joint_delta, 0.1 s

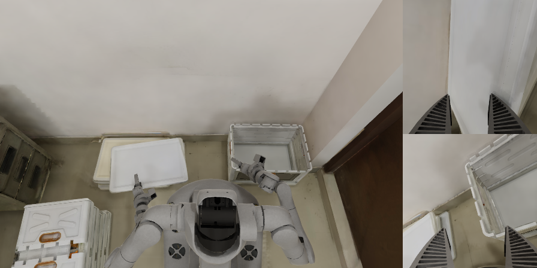R joints -79 -27 11 -144 104 -48 -61, 407 -163 419, 62 27 -74, -20 -86 -48, 99. L joints 94 36 7 -98 38 27 19, 364 493 225, 82 34 -46, -42 -17 -89, 68. Camera -176 36 1725, 51 2 -86, 2 -100 -2

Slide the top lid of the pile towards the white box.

R514503491512520508488501 L511501511496508492508502
